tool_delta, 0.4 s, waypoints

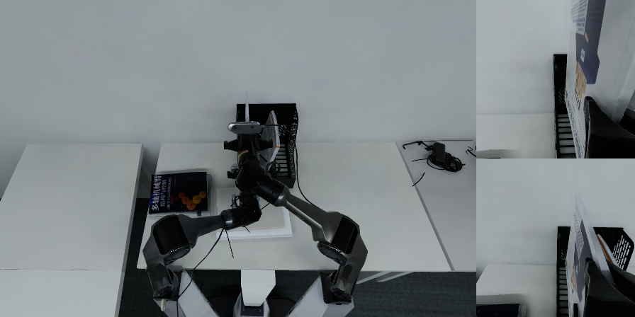R 15 628 515, 0 36 93, 100 -1 0, 8. L 16 756 503, 0 4 100, 100 0 0, 9. Camera 1021, -2 83 55, 100 3 0

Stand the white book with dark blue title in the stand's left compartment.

R505499543499498502492 L492500542499498500491
